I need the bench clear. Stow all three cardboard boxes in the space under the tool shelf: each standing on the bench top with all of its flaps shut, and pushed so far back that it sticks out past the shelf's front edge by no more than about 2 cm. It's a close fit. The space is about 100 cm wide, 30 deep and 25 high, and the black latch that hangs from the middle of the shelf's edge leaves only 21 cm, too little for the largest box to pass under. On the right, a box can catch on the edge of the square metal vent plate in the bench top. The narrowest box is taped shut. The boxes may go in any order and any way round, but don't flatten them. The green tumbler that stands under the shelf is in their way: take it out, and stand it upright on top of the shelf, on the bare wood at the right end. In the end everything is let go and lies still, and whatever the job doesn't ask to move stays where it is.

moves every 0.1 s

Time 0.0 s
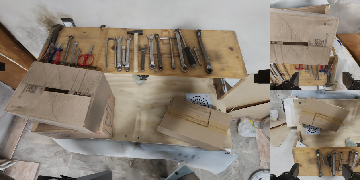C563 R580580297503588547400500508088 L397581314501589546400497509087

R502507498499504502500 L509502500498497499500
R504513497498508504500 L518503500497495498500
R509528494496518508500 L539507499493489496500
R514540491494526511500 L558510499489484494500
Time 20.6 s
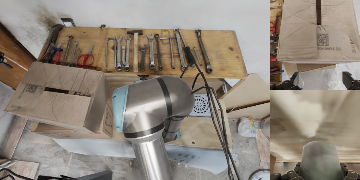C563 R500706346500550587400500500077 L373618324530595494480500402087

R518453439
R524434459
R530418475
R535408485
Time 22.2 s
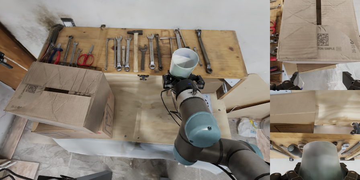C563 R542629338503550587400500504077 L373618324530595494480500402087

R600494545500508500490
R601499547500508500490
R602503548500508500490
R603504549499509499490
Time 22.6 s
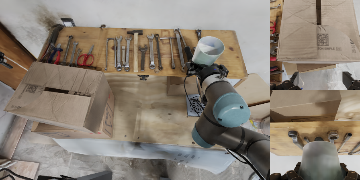C563 R566628349509550586401499511077 L373618324530595494480500402087

R603505549499509499490
R602505549499509499490
R596509546500508500490
R591513544500507500490
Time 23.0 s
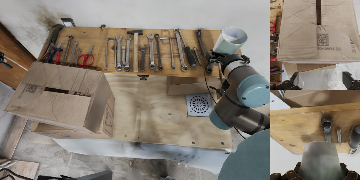C563 R590629361516550585402500519077 L373618324530595494480500402087

R574527537500505500490
R559540531500504500490
R540542522
R525539515
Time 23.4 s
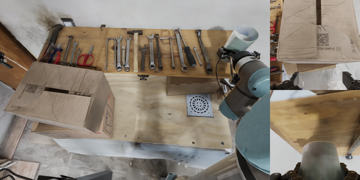C563 R604635368519550585403499522077 L373618324530595494480500402087

R514529509
R507519505
R504511503
R502506501
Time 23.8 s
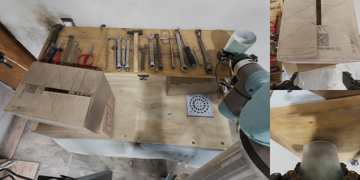C563 R607642370520550584403499523077 L373618324530595494480500402087

R501503501
R501502500
hold
hold
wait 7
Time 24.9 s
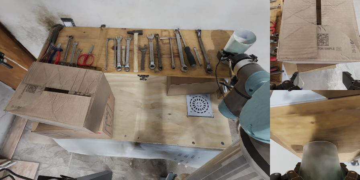C563 R608642371520549585403500523077 L373618324530595494480500402087

R500501499499500500514
R500501498499500500511
R498500490499500500511
R495499481499500500511
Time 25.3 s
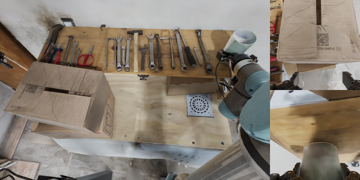C563 R608643370520550584403500523084 L373618324530595494480500402087

R491493463500500500507
R487486449
R479477431500501501500
R471470418499503503500
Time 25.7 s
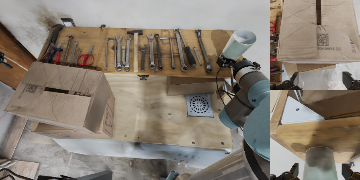C563 R605640359520550584403500523088 L373618324530595494480500402087

R452467419495509509500
R434467425491515515500
R416470438486522522500
R403473448483527527500
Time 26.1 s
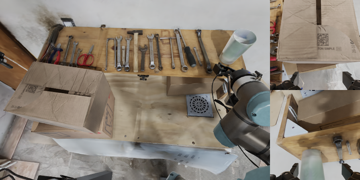C563 R594633343522556580405493531088 L373618324530595494480500402087

R395475455481531530500
R391475459480533531500
R390473462480534531500
R388473463480534531500
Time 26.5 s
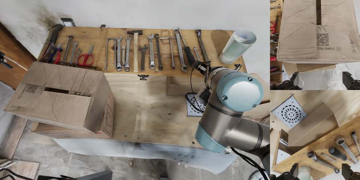C563 R566628333522577560423476559088 L373618324530595494480500402087

R388472463480534531500
R387472463479534531500
R387472463479534531500
R387472464479534532500
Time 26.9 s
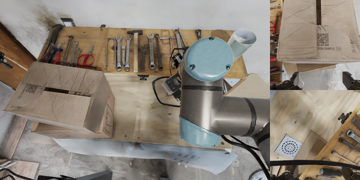C563 R542622326515589543446471579088 L373618324530595494480500402087

R387472464479534532500
R387473464478534532500
R387473465478535532500
R386473465478535532500
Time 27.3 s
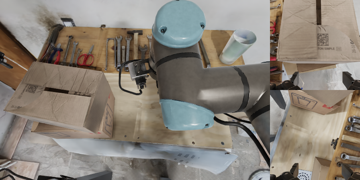C563 R512616317497598522482478596088 L373618324530595494480500402087

R386476466479534531500
R385480467479533531500
R392496472483526525500
R400511476487520519500
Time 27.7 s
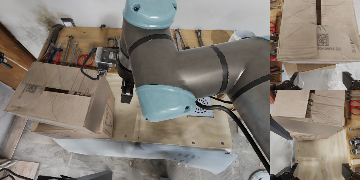C563 R485612310477597509511493599088 L373618324530595494480500402087

R420519482492512512500
R437523487495507507500
R459519491498504503500
R475513493
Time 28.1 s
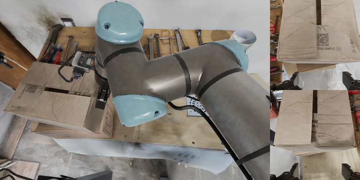C563 R469616306470595506519500598088 L373618324530595494480500402087

R487507496
R494503497
R497501498
R499501498
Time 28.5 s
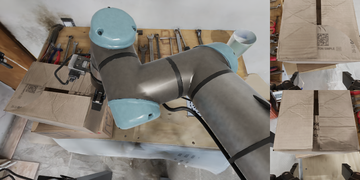C563 R466618306470595507520500598088 L373618324530595494480500402087

R499500498
hold
hold
hold
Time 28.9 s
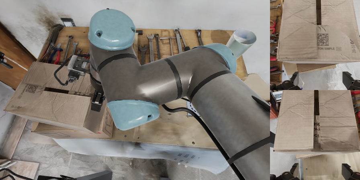C563 R466618305470595506520500598088 L373618324530595494480500402087

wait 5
R500508501 L501508500
R499515501 L502515500
R496532501 L504532499
R494547501 L505546498
R491553501 L507552497
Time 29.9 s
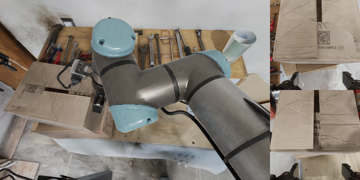C563 R466622306470595507520499598088 L374622324530595494480500402087

R490555501 L508554497
R485544502 L514542496
R481532503 L518530495
R482520503 L518518495
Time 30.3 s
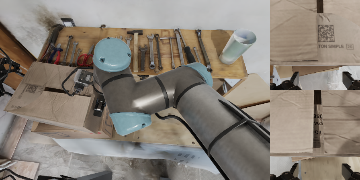C563 R463634306470595507520499598088 L376634324530595494480500402087

R484511503 L516510496
R488506502 L512504497
R491502502 L509502498
R494496502 L505496499
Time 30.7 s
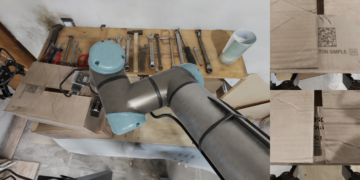C563 R460636307470595507520500598088 L379636323529595494480500402087

R495491501 L505490499
R495485501 L505485499
R495481501 L505481499
R495483500 L505484499
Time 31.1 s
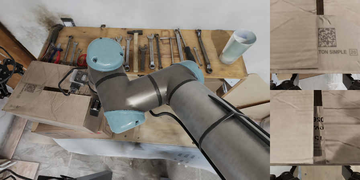C563 R460634307471596506520500598088 L379634323529596494480500402088

R495487500 L505488499
R495491500 L505493499
R495494501 L505496500
R495495501 L505497500
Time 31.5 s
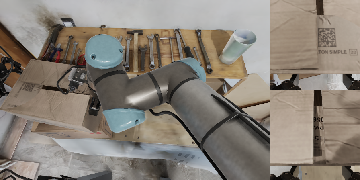C563 R460633307471596506520500598088 L379632323529596494480500402088

R495496501 L505498500
R495496501 L505498500
R495497501 L505498500
R495497501 L505499500
R495497501 L505499499
R495497500 L505499499
R495497500 L505499499
R495497500 L505499499
R495497501 L505499499
R495498501 L505499499
R495498501 L505499499
R504497501500499501500 L513498499
R512497501 L522498498
R533497502500498501500 L542498497500499498500
R551497503500497501500 L560498495500498498500
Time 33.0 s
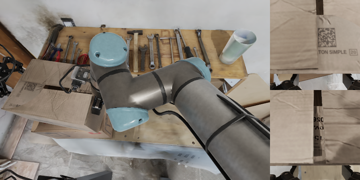C563 R464632307471595506520500598088 L383632323529596494481500402088

R569497503500496501500 L577497494500497498500
R580496504500496502500 L588497493500496499500
R588496504500495501500 L596497492500496499500
R592496504500495501500 L600496491500495499500
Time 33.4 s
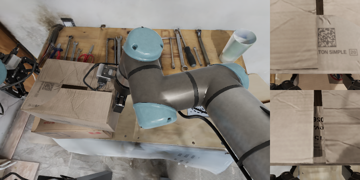C563 R483631309471595505517500599088 L401631322529596495484500401088

R594496504500495501500 L602496491499495499500
R595497504500495501500 L603496490499495499500
R595497503500495502500 L603496490499496499500
R594497503500495502500 L602496490500496499500
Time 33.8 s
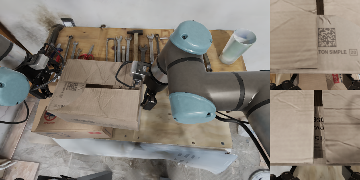C563 R506630310470595504513500599088 L425630320529595496488500401088

R592498502500496502500 L600497490500496499500
R589499501500496501500 L597498490500497499500
R586501499500497501500 L594500490500497498500
R584503497 L593502491
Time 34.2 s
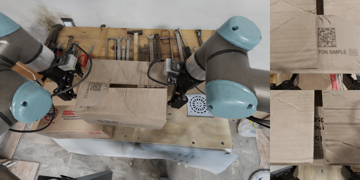C563 R529630311470595503510500600088 L447630319530595497491500400088

R586506495 L595505490
R588509493 L597508490
R582525492 L591523490
R576540492 L585537491
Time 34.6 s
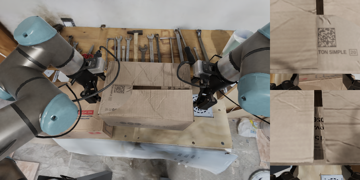C563 R548631310470595503509500600088 L466632317530595497491500400088

R556561493 L565557493
R538577495 L547574494
R522588496 L531586495
R511595497 L520592496
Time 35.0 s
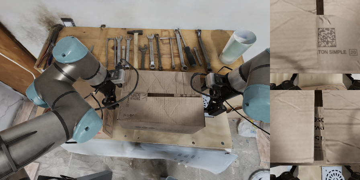C563 R562649309470595503509500600088 L480650316530595497492500400088

R505598498 L514595497
R502600498 L511596497
R500596498 L509592498
R499592497 L508588498
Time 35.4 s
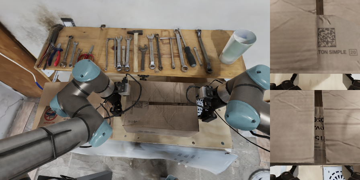C563 R564672309470595503509500600088 L482673316530595497492500400088

R498576497 L507572498
R497562497 L506558498
R496542498 L505538498
R495526498 L505523499
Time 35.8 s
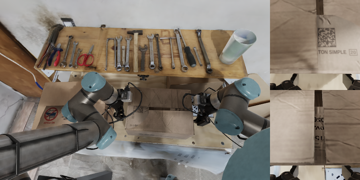C563 R564688308470595503509500600088 L482689315530595497492500400088

R495515498 L505511499
R495508498 L505504500
R495504498 L505500500
R495503499 L505499500
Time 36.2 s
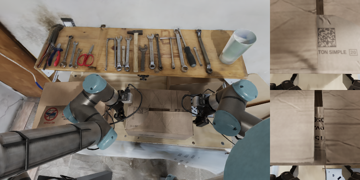C563 R564690308470595503509500600088 L482691315530595497492500400088

R495502499 L505498500
R495502499 L505498500
R495502499 L505497500
R495501499 L505497500
R495501499 L505497500
R495501499 L505497500
R495501499 L505497500
R495501499 L505497500
R495501499 L505497500
R495501499 L498495500
R495501499 L492493500
R495501499 L489480499
R496501499 L488467497
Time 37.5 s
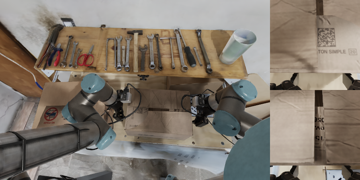C563 R564690308469595503509500600088 L481689315531595497491500400087

R498501499 L486445494
L485427491
R491502500 L480414487501503501500
R483503501 L476407483501506501500
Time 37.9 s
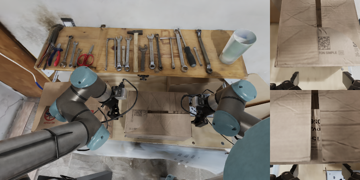C563 R563690308469595502509500600088 L478674313531595497491500400087

R469505503 L461421474504518503500
R459506504 L448437466506529505500
R451506505 L434461458509541507500
R446507505 L425481453511549509500
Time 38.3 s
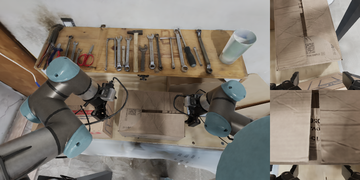C563 R554692309469595502509500600088 L467658306526596496470504405087

R449506505 L419495450512555510500
R454505504 L417502449512558510500
R462503503 L415506448512559511500
R469502503 L415508448512560511500
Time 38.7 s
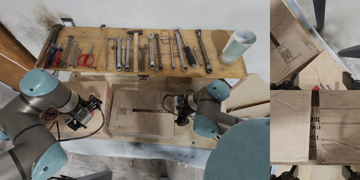C563 R543693310469595502509500600088 L447657294516599496430508429087

R479501502 L415509448512560511500
R486500501 L415509448512560511500
R499499500 L419511451512558510500
R510497499 L422512454511555510500
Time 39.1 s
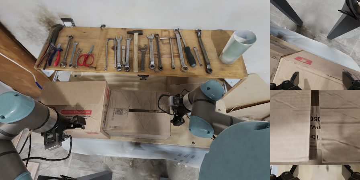C563 R539693310469595502509501600088 L427659281506600501404506472087

R516485497 L437527464509545508500
R519473494 L451542474507536506500
R518456489502497499500 L469551489505523504500
R515443485502494498500 L482555501503514503500
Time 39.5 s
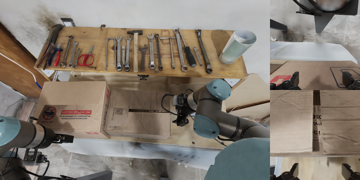C563 R543688308469595502508501600088 L414667274501600506400501504087

R500448480505484495500 L492542515502507501500
R485458476507475492500 L497530524501503501500
R468473471510464488500 L500517530502502500500
R454485467512456486500 L501509533
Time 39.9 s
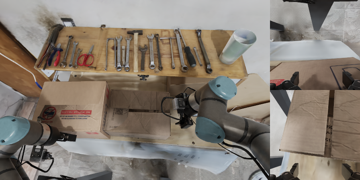C563 R540677303474597502490495599088 L413675279501600507400500508087

R445493464514451484500 L502505534503501500500
R440498464515448483500 L503502535504500500500
R437500463516446482500 L503501534505500500500
R435501463516445482500 L503500534506500499500
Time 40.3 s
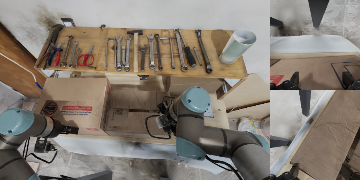C563 R526676294486599505449489585088 L414676287501599510400500509087

R434501463516445482500 L503500534506500499500
R434501463516444482500 L503500534506500499500
R434500463516445482500 L503500532505500499500
R435500463516445482500 L503500529505500500500
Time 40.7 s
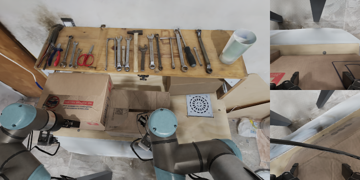C563 R510677285497599514415490552088 L414676295501599515400500509087

R440508466514450484500 L502500522503500500500
R445515470513454485500 L502500514
R460531479509466489500 L501499509
R473545488506477492500 L501499505
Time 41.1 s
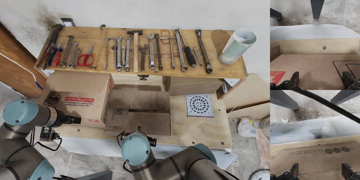C563 R498679278501597524402497519088 L414676299501599517400500509087

R484548494504487496500 L501499503
R492546499502493498500
R497533500501496499500
R499521501
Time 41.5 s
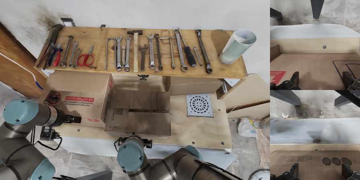C563 R494691277502596527400500508088 L415676299501599517400500509087

R500512500
R500506500
R500503500
hold
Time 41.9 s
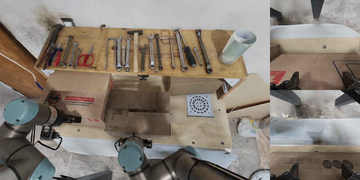C563 R494693277502596527400500507088 L415676300501599517400500509087

hold
hold
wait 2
R501499507 L498492498
R502499513 L496484497
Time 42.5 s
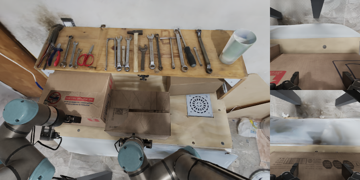C563 R494693277502596527400500506088 L415676299501599517400500509087

R503499522502501500500 L493466494
R503500528 L490450492
R503500534504501500500 L482443497498493498500
R504500538506500500500 L475441502497486497500
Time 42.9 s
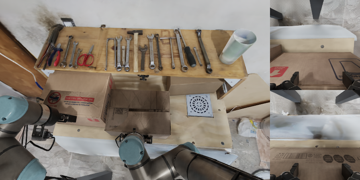C563 R495693283502596529400500507088 L412666298501599517400500507087

R504500541508500500500 L467455514494475494500
R504500543509500499500 L461470524491466492500
R504500543509500499500 L455485534489457490500
R504500544509500499500 L451495542487451489500
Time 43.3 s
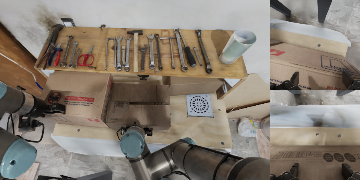C563 R496693292502594534400500507088 L405657302503599512401505487087

R504500544510500499500 L449501546486447488500
R504500544510500499500 L447503549485445487500
R504500544510500500500 L446505550485444487500
R504500544510500500500 L446505551484443487500
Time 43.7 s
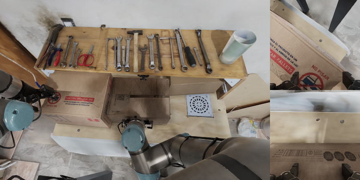C563 R497693303503590542400500507088 L392657314511599502421510440087

R504500540509500500500 L445506551484443487500
R504500537508501500500 L445506551484443487500
R503500527506501500500 L448507549485445488500
R502500518504501500500 L450508547486448488500
